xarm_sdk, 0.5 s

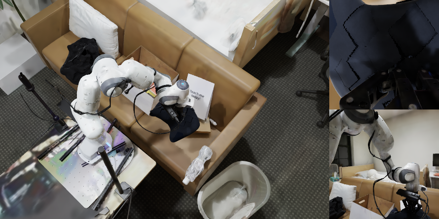R 437 -265 388, -7 3 -100, 27 96 1, 16. Camera -217 -725 1993, 35 30 -89, 65 -76 0
arm.set_servo_cartesian([437.1, -264.9, 388.3, 179.6, -4.4, 164.4])
arm.set_gripper_position(155)

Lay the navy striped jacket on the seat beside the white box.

arm.set_servo_cartesian([367.2, -247.6, 242.5, 179.8, -0.4, 160.8])
arm.set_gripper_position(0)
